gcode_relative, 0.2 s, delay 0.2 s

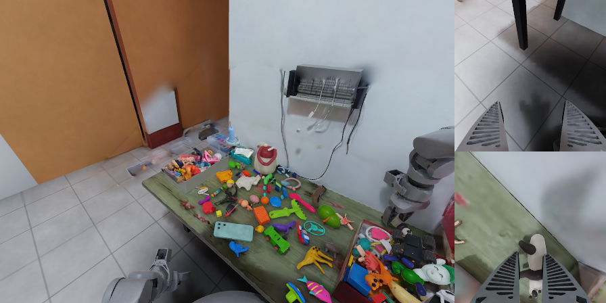R 503 -631 47, 11 -23 -97, 5 -97 24, 46. L 403 249 -169, 48 0 -88, 0 -100 0, 119. Base. Camera 40 24 670, 84 0 -54, 0 -100 0

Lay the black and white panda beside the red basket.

T1 G91 G1 X0.3 Y-0.1 Z-4.3 A0.0 B0.0 C0.0 S69.1
